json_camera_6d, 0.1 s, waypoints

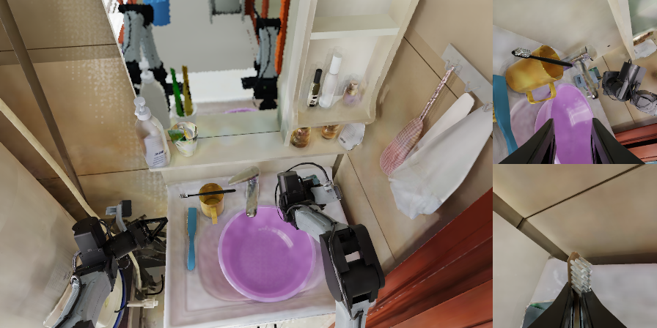R 256 80 994, 73 -25 64, 35 93 -4, 9. L -237 161 838, 71 -39 58, 52 -27 -81, 31. Camera 958, 0 -61 -79
{"right": {"position": [0.256, 0.080, 0.994], "rotation": [0.591, -0.258, -0.765, 0.353, 0.935, -0.042], "gripper": 0.009}, "left": {"position": [-0.237, 0.161, 0.838], "rotation": [-0.474, -0.880, -0.012, 0.518, -0.268, -0.812], "gripper": 0.031}}

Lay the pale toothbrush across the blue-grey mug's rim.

{"right": {"position": [0.256, 0.068, 0.978], "rotation": [0.591, -0.259, -0.764, 0.354, 0.934, -0.043], "gripper": 0.000}, "left": {"position": [-0.236, 0.161, 0.838], "rotation": [-0.467, -0.884, -0.009, 0.521, -0.267, -0.811], "gripper": 0.030}}
